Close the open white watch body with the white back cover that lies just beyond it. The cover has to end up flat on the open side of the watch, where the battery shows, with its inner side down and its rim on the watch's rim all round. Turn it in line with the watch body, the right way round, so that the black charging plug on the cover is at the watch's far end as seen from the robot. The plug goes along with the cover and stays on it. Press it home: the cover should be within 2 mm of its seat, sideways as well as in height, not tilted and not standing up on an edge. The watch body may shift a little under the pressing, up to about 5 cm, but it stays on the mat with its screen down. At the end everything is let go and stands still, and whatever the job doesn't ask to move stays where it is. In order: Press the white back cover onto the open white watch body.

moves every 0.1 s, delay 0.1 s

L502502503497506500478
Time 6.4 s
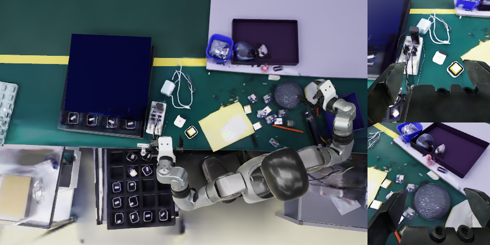C580 R615812337446559560576504564082e641805276 L485814292506561579600496495082e502811232

L503504506495512501478
L506507511490522502487
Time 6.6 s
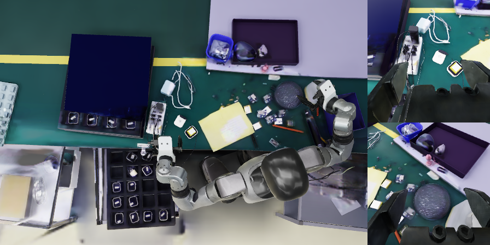C580 R615812337446559560576504564082e641805276 L485815293508562578600496493068e502810232

L509509515488529503500
L509512517486534505500
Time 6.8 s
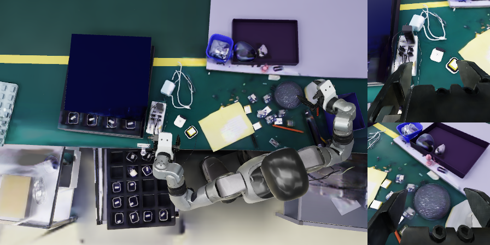C580 R615812337446559560576504564082e641805276 L486816295517567572598497479061e499807233

L510515517485535505500e481463517
L510517516485536508500e483463522
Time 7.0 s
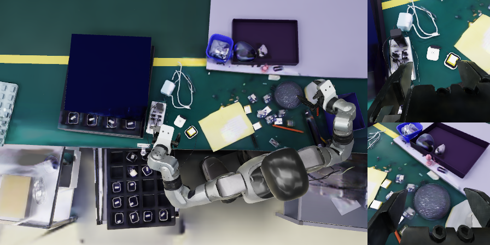C580 R615812337446559560576504564082e641805276 L488818298528574561592498460061e495801236

L510518514486537508500
L509521514488537509500
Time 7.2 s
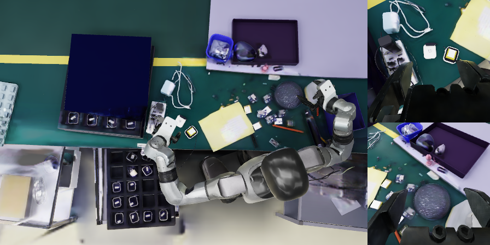C580 R615812337446559560576504564082e641805276 L490820301536580548581499441061e492795241

L506523510487537512500
L504525508488536515500
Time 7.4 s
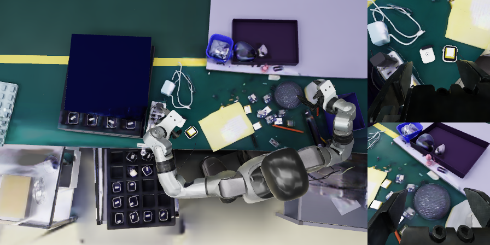C580 R615812337446559560576504564082e641805276 L492822305542584535565499424061e491792248

L503524508489536517500
L503524508492536517500
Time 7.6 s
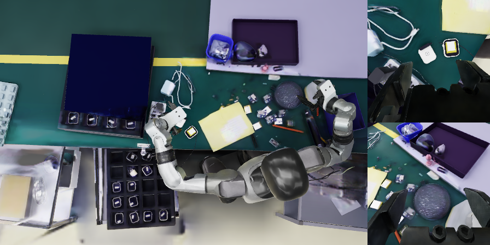C580 R615812337446559560576504564082e641805276 L493826307539590521547500412061e492791254

L503524508493537517500
L502524508496537517500
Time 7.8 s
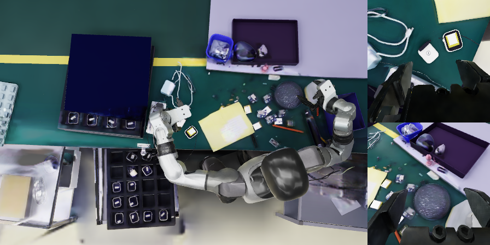C580 R615812337446559560576504564082e641805276 L494830309533594509527499404061e492789260

L500521509499537518500
L499519509502535517500
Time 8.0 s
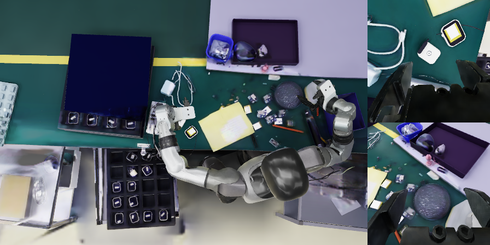C580 R615812337446559560576504564082e641805276 L495834310525597499504498400061e494790265

L499515511504533516500
L499512510505529513500e503494510
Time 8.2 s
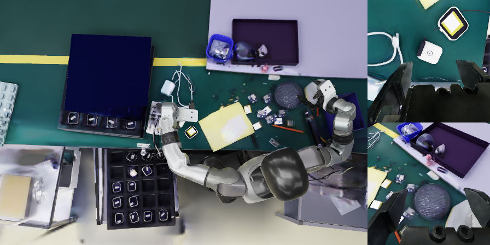C580 R615812337446559560576504564082e641805276 L495838310515599495484497401061e495791268

L499510509506525511500e502492507
L499508505505519508500
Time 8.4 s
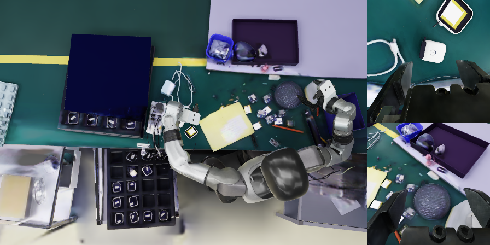C580 R615812337446559560576504564082e641805276 L495841312506600496467498406061e496791269

L500507504504514506500
L500500505503508503500
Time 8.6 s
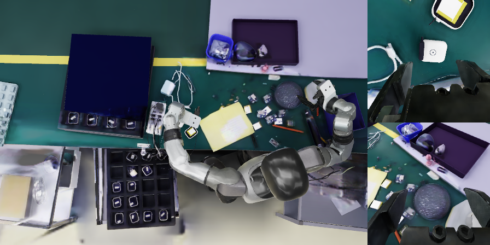C580 R615812337446559560576504564082e641805276 L495843312501600497457498410061e496790269

L499497505503504502500
L500495505
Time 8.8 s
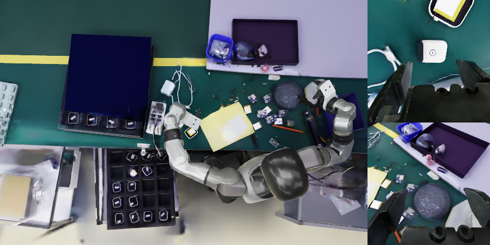C580 R615812337446559560576504564082e641805276 L495844311499600497453497412061e496790269

L500495506
L500495505
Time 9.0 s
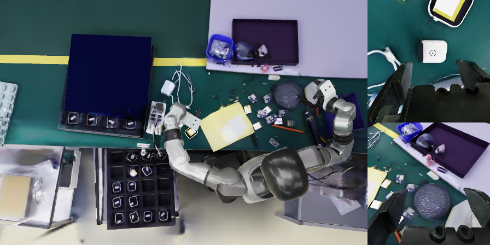C580 R615812337446559560576504564082e641805276 L495844312499600498452497412061e496790269

L500495505
L500495505
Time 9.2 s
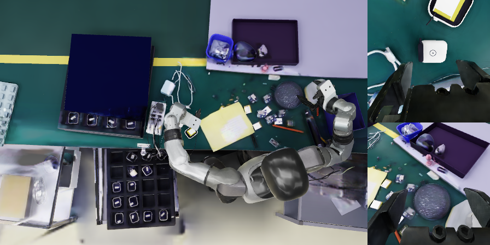C580 R615812337446559560576504564082e641805276 L495844312499600498452497412061e496790269

L500496504
L500497503
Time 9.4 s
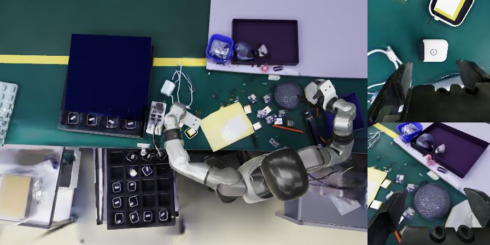C580 R615812337446559560576504564082e641805276 L495844312498600499452498412061e496789269

L500499502
hold
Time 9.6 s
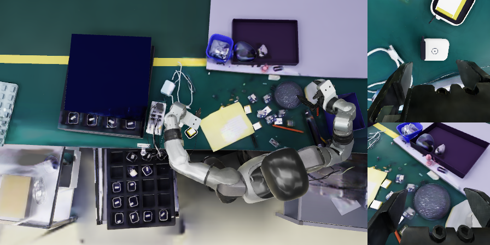C580 R615812337446559560576504564082e641805276 L495843313499600499452499412061e496789269

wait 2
L502502497
L504505494499501500500
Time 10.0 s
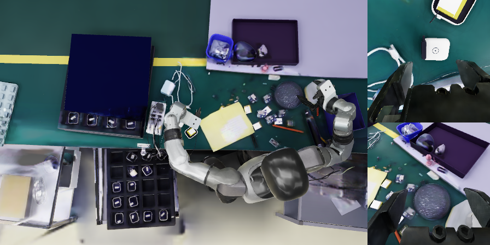C580 R615812337446559560576504564082e641805276 L495843313499600500452499412061e496789269

L504509493
L504511494499502500500
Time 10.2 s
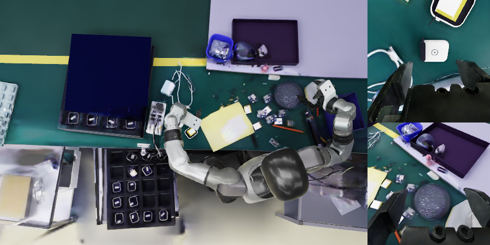C580 R615812337446559560576504564082e641805276 L495844312499600500452499413061e495790268

L502512495
L501512495499502500500
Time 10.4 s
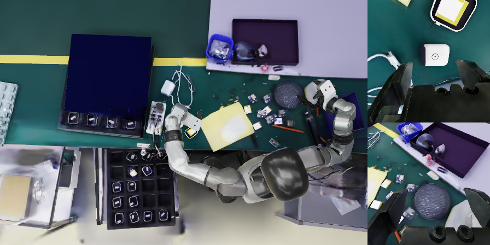C580 R615812337446559560576504564082e641805276 L496845311499600500451500413061e495790268

L500510496
L500510497
